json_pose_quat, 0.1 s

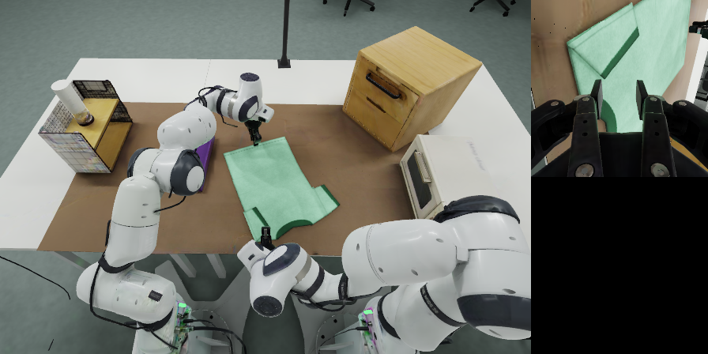R 229 35 77, 79 5 -61, 61 4 79, 36. L 705 100 24, 0 -1 -100, -92 -38 1, 34. Camera -165 16 1008, 56 2 -83, 3 -100 -1
{"right": {"position": [0.229, 0.035, 0.077], "rotation": [0.303, 0.615, 0.655, 0.320], "gripper": 0.036}, "left": {"position": [0.705, 0.100, 0.024], "rotation": [0.004, 0.832, -0.555, 0.000], "gripper": 0.034}}

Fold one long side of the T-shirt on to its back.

{"right": {"rotation": [0.303, 0.615, 0.654, 0.320], "gripper": 0.035}, "left": {"rotation": [0.003, 0.832, -0.555, 0.000]}}
